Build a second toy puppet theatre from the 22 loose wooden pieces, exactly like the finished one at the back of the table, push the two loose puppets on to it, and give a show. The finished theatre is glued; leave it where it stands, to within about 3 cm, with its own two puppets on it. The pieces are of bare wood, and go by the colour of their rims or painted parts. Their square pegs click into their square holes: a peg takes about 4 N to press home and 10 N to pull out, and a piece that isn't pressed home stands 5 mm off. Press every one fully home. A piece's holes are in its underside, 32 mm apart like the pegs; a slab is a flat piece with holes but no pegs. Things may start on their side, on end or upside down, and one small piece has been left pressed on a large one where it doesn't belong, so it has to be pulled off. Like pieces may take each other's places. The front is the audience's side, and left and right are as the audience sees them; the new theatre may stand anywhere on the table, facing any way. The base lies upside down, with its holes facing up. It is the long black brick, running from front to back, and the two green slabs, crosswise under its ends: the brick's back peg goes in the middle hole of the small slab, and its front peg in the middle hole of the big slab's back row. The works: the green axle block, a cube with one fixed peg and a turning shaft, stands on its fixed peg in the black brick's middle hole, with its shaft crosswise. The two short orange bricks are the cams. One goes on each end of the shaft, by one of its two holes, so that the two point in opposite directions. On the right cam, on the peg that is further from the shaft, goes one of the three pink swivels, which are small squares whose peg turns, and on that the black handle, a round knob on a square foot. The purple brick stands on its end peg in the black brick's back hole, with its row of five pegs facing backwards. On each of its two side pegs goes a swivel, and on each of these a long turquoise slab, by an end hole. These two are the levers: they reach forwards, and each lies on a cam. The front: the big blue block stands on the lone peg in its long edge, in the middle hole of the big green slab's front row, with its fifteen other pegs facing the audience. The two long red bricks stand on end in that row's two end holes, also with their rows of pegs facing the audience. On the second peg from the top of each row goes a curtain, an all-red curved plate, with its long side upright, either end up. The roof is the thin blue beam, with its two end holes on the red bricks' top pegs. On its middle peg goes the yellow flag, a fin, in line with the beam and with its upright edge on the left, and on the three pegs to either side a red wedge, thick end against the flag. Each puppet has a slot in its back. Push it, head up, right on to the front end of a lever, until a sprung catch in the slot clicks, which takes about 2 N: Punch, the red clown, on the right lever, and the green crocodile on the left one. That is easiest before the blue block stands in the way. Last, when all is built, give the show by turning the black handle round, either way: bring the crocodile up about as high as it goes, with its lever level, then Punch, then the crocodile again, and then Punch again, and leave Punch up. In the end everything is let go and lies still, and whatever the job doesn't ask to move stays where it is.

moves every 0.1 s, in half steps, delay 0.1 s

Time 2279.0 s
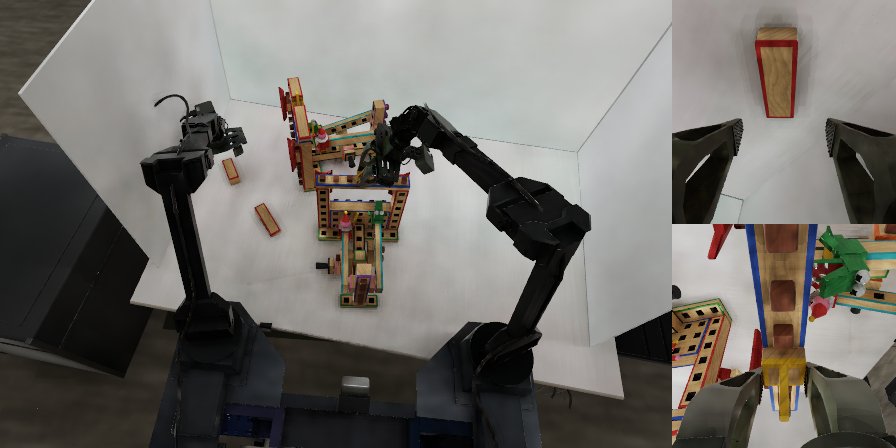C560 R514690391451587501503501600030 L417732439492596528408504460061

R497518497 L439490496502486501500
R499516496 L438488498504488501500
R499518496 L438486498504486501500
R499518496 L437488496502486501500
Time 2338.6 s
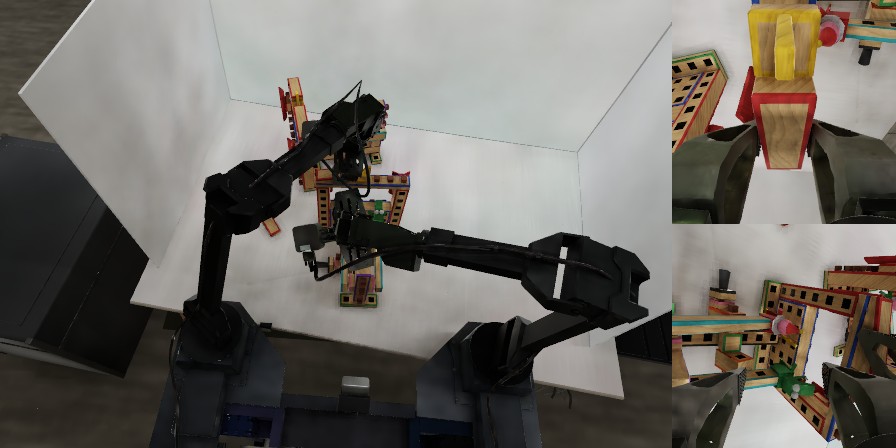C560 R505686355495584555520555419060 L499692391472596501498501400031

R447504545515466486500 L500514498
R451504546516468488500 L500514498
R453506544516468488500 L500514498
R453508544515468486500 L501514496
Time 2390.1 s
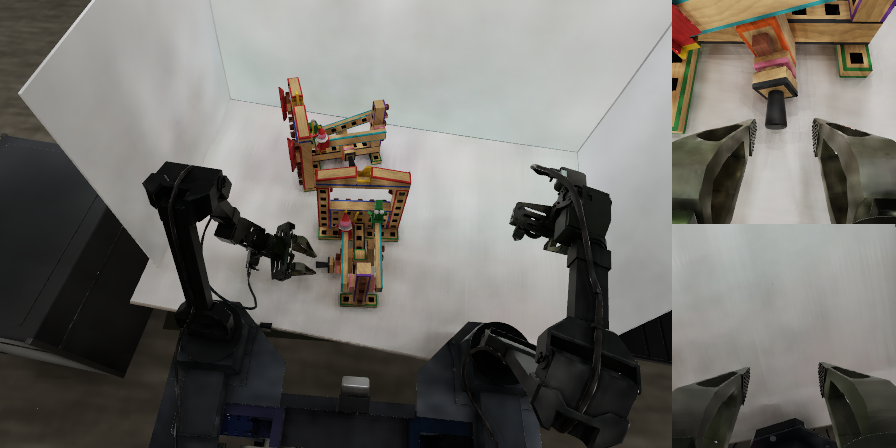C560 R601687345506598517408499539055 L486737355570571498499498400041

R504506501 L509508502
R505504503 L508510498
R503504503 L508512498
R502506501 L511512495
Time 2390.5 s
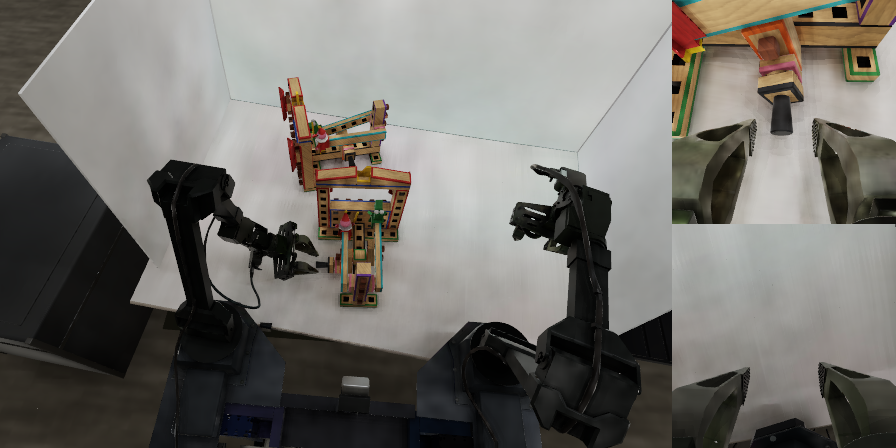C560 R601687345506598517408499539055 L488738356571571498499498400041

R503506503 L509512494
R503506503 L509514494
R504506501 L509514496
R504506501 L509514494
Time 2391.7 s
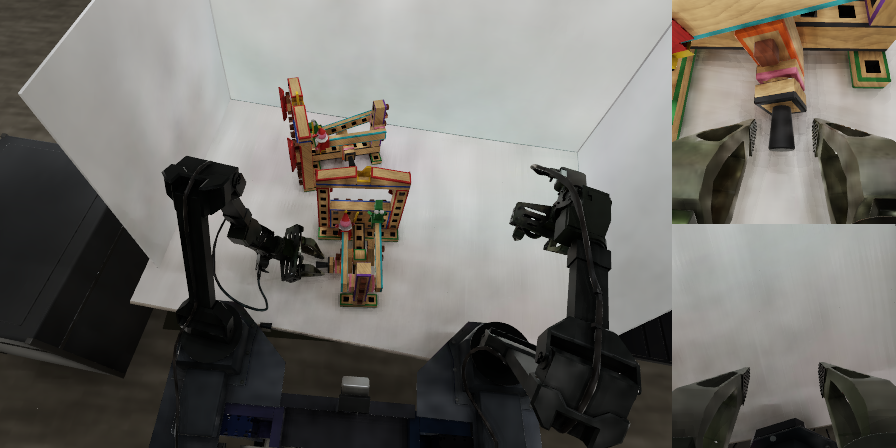C560 R601687345506598517408499539055 L491742356571571498499498400041

R505504503 L500506492
R504506501 L501504494
R504506501 L501506494
R502506501 L500506492
R505504503 L501506494
R503506503 L500506492
R504506501 L500506492
R504506501 L501504494
R502506501 L500506492
R503506503 L501506494
R503506503 L499506494
R502508501 L498506492
R503506503 L501506494
R502506501 L501506494
R502506501 L501506494
R502506501 L501504494
R503504503 L501504494
R503504503 L501504496
R502504501 L501504494
R500504502 L501506494
R503504503 L501504494
R503504503 L501504496499500502460
R503504503 L500506492499500502460
R502506501 L500504492498500500475
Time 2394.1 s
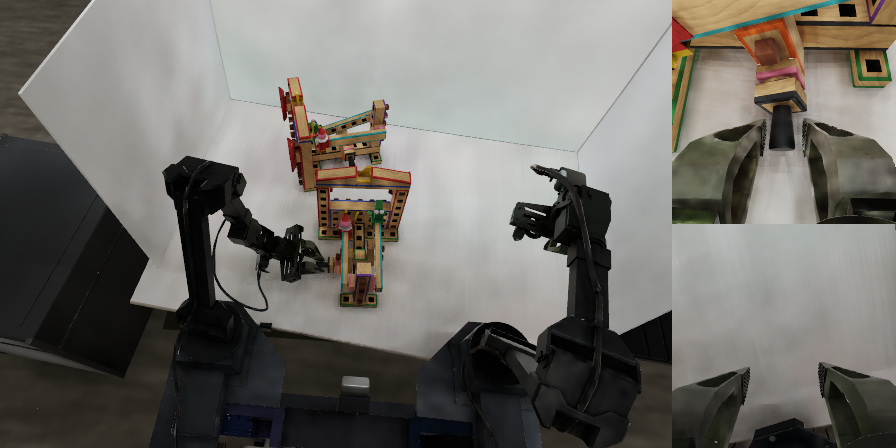C560 R602687345507598517408499539055 L491742356571571499499499400022

R503502503 L500504492498500500483
R502504501 L500504492498500500483
R502502501 L500504492496500501483
R502504501 L500504492
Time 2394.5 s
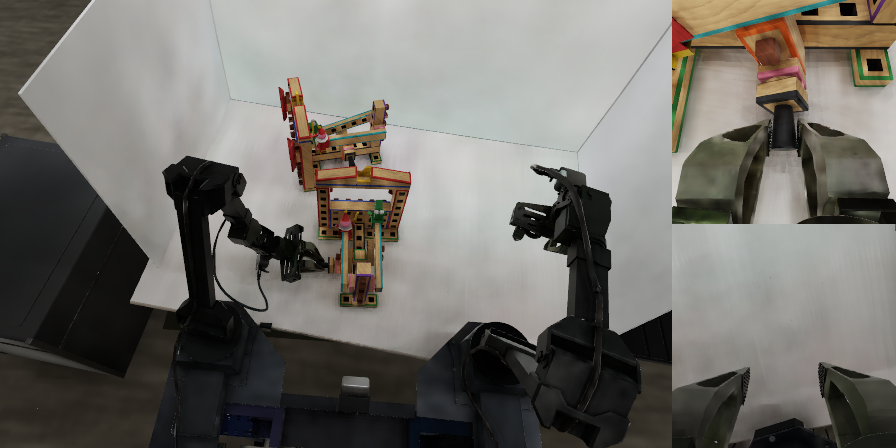C560 R602687345507598517408499539055 L491742356571571499499499400018

R503502503 L503502493
R500506502 L500504492
R500504502 L500504492
R502504501 L501504494
R502504501 L500504492
R502504501 L501504494
R503502503 L500504492
R503504503 L500504492
R502504501 L501504494
R503502503 L501504494
R503504503 L501504494
R502504501 L501502494
R501502504 L500504492
R502504501 L500504492
R503504503 L502504491
R502504501 L501504494
R502504501 L501504494
R502504501 L500504492
R502504501 L500504492
R502502501 L500504492
R503502503 L500504492
R500504502 L500504492
R502504501 L501504494
R500504502 L502504491
R502504501 L501498485
R503502503 L498496476
R502504501 L498488466
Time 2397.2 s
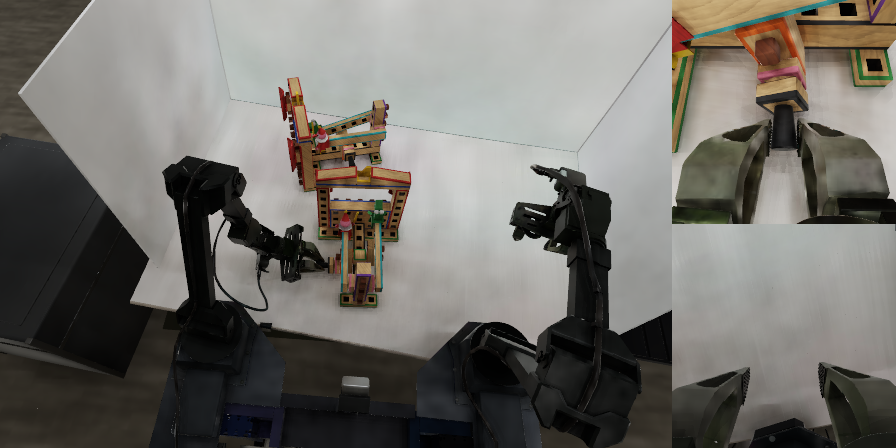C560 R602687345507598517408499539055 L491742356571571499499499400018

R502504501 L499482461
R502504501 L500474463
R503504503 L499472467
R500504502 L498468476
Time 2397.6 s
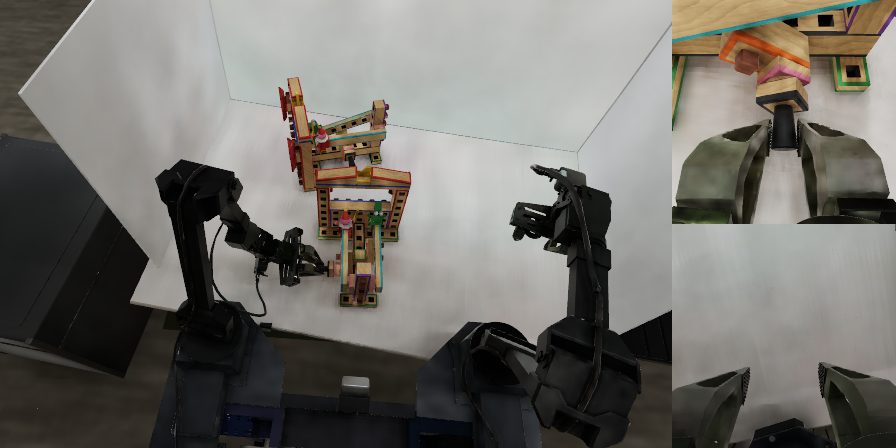C560 R602687345507598517408499539055 L491738352571571498499499400018

R502506501 L500466484
R502504501 L501464496
R502502501 L499464506498500500490
R502504501 L499468515
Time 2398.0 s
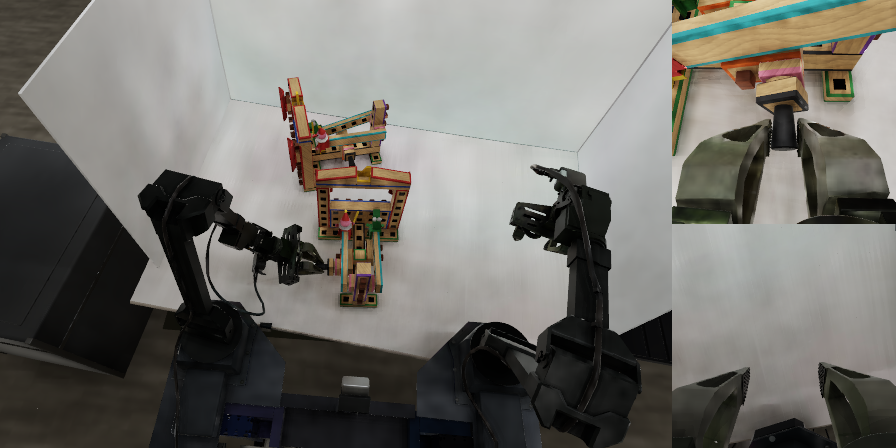C560 R602687345507598517408499539055 L491732351571571498500498400018

R502504501 L499470523502500500490
R502506501 L499474529
R502504501 L499480533
R502506501 L502484526
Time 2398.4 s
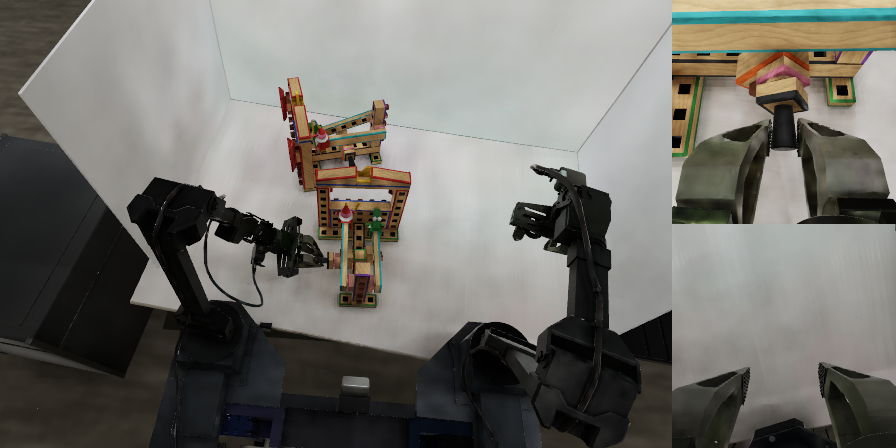C560 R602687345507598517408499539055 L491728354570571497498498400018

R502506501 L501492533500496498490
R502504501 L500498537498494499490
R502504501 L501502531496494499490
R502504501 L500510527
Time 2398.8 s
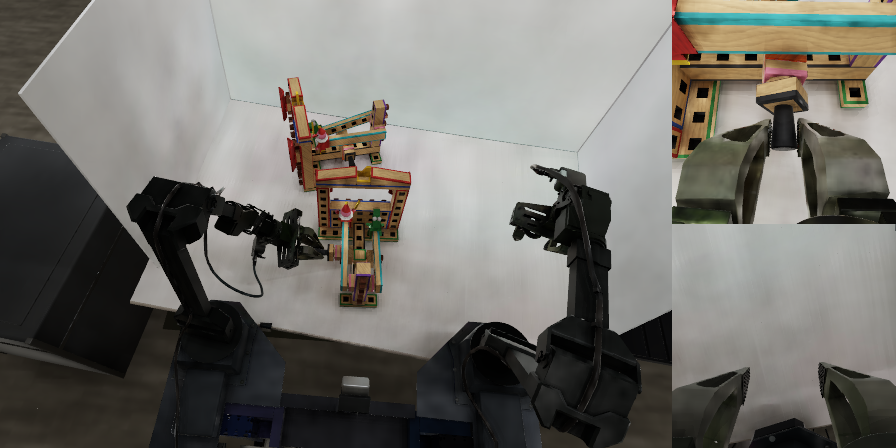C560 R602687345507598517408499539055 L491726358571571498498499400018

R502504501 L500514527
R503504503 L501514520
R502504501 L500518518
R503504503 L501522520499498502490
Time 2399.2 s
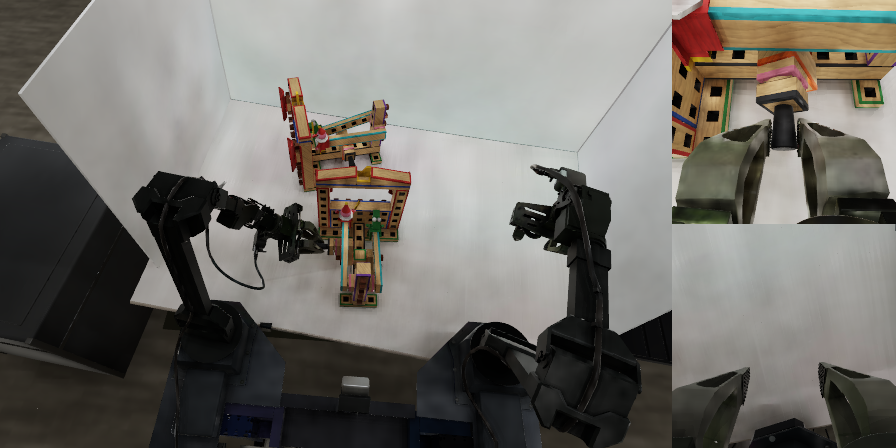C560 R602687345507598517408499539055 L491727363571571498499498400018

R503504503 L501520520
R503504503 L502524516
R503504503 L499530515
R502504501 L500526510
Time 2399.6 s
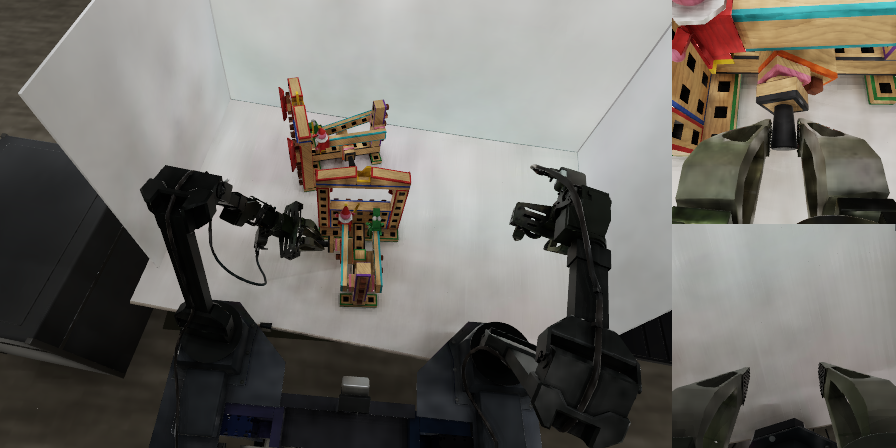C560 R602687345507598517408499539055 L491731366570571498499498400018

R502504501 L499528504
R502506501 L499532502
R502504501 L500528500
R500506502 L499526494
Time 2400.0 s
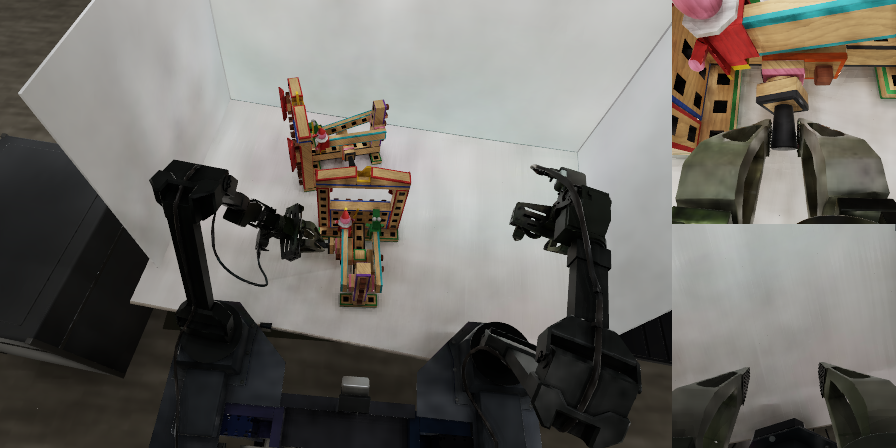C560 R602687345507598517408499539055 L491735367570571498499498400018

R503502503 L499522488
R500504502 L500524482
R502504501 L500522482494498501490
R503502503 L499524478494498501490
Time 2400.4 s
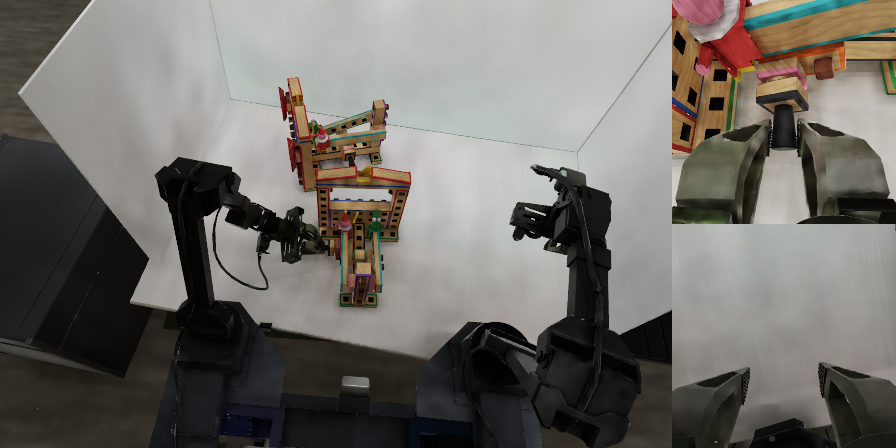C560 R602687345507598517408499539055 L491738366571570499499499400018

R502504501 L498522474494498501490
R503502503 L500520475495498503490
R502504501 L500520475495500503490
R503502503 L502520475
